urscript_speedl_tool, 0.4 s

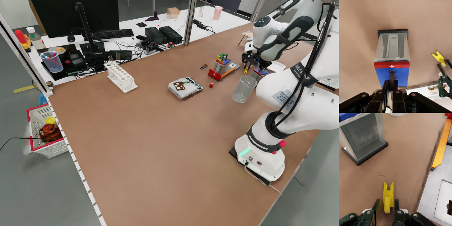R 668 651 1101, -24 74 -62, -93 0 36, 27. L 650 527 911, 52 82 25, -43 0 90, 11. Camera 672, 6 75 66, 100 -8 0

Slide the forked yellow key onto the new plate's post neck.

speedl(in_tool([0.049, -0.012, -0.050, 0.05, -0.03, -0.03]), a=5) # right
rq_move(254) # right
speedl(in_tool([0.000, 0.000, 0.000, 0.00, 0.00, 0.00]), a=5) # left
rq_move(254) # left
